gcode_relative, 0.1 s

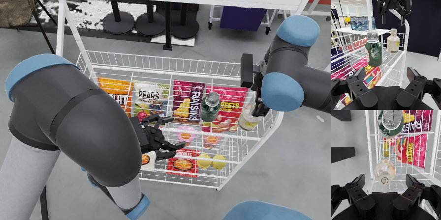R 559 -243 417, 0 0 -100, 100 -1 0, 84. L 457 -17 349, 50 -83 -26, -86 -52 1, 85. Camera 145 -27 1071, 47 7 -88, 14 -99 -1

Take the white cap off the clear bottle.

T1 G91 G1 X0.3 Y-1.4 Z-2.3 A0.0 B0.0 C0.0 S84.5
T2 G91 G1 X0.0 Y0.0 Z0.0 A0.0 B0.0 C0.0 S85.0
